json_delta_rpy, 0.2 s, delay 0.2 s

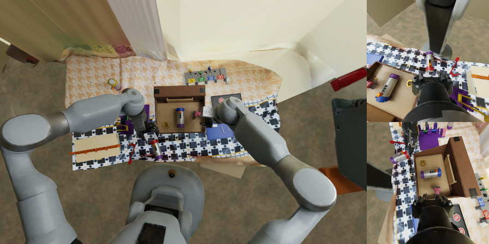R 498 -104 54, -4 30 -95, 100 8 -2, 32. L 361 121 44, -42 -24 -87, -49 87 -1, 60. Camera 364 -40 1082, 10 2 -99, 18 -98 0

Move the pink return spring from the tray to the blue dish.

{"right": {"position": {"x": 9.3, "y": 0.9, "z": -0.5}, "rotation": {"roll": -4.0, "pitch": -0.6, "yaw": -2.4}}}
